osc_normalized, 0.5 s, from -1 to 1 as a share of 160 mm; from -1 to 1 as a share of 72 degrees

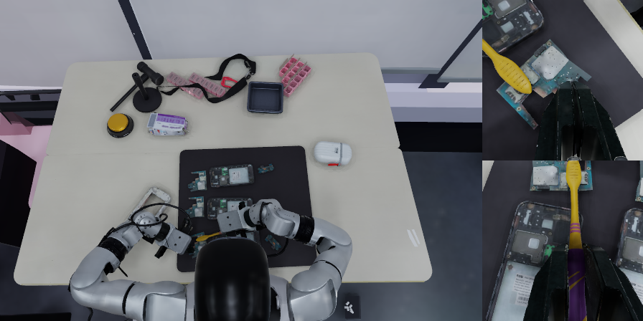R 190 29 31, -13 64 -76, 97 23 3, 12. L 144 133 17, -35 -58 -74, -85 53 -2, 0. Camera -1 -19 989, 38 0 -92, -5 -100 -2

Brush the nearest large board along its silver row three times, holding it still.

[-0.151, -0.033, -0.009, -0.022, 0.089, 0.071, 1.00, 0.000, 0.000, 0.000, 0.000, 0.000, 0.000, 1.00]
